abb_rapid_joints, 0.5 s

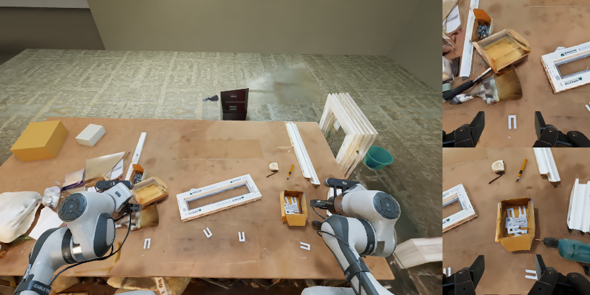R joints -5 -64 -7 -166 -5 129 3, 344 -412 365, 46 -3 -89, -17 -98 -6, 68. L joints 7 -62 4 -165 -1 129 10, 346 404 365, 44 0 -90, 0 -100 0, 66. Camera -49 50 1151, 69 -4 -73, -3 -100 2
T_ROB_R: MoveAbsJ [-4.9,-64.1,-7.3,-166.3,-4.8,129.3,2.6], vmax, fine, tool0;
T_ROB_R: g_MoveTo 68.0;
T_ROB_L: MoveAbsJ [7.4,-62.5,4.0,-165.3,-1.0,128.6,9.9], vmax, fine, tool0;
T_ROB_L: g_MoveTo 66.5;

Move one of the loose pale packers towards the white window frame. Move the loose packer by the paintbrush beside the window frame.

T_ROB_R: MoveAbsJ [-11.0,-59.8,-0.3,-172.7,-1.6,135.3,20.0], vmax, fine, tool0;
T_ROB_R: g_MoveTo 44.0;
T_ROB_L: MoveAbsJ [8.2,-56.2,3.8,-170.4,-0.2,134.8,9.5], vmax, fine, tool0;
T_ROB_L: g_MoveTo 44.3;
